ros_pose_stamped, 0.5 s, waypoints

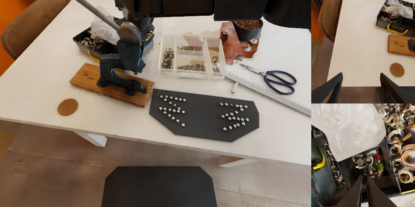R 648 106 56, 17 29 -94, 62 -77 -13, 8. L 410 450 179, 73 -13 -67, -17 -99 1, 64. Base. Camera 218 23 383, 50 0 -87, 0 -100 0
right_pose: {position: {x: 0.6479, y: 0.1062, z: 0.0564}, orientation: {x: -0.932, y: -0.318, z: -0.129, w: 0.112}}
right_gripper: {position: 0.0080}
left_pose: {position: {x: 0.4095, y: 0.4504, z: 0.1793}, orientation: {x: 0.912, y: -0.075, z: 0.402, w: 0.038}}
left_gripper: {position: 0.0642}
base: {forward: 0.0000, left: 0.0000, turn_left: 0.000}

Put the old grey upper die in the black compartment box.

right_pose: {position: {x: 0.6506, y: 0.1121, z: 0.0489}, orientation: {x: -0.932, y: -0.318, z: -0.131, w: 0.114}}
right_gripper: {position: 0.0000}
left_pose: {position: {x: 0.4095, y: 0.4504, z: 0.1794}, orientation: {x: 0.912, y: -0.074, z: 0.402, w: 0.037}}
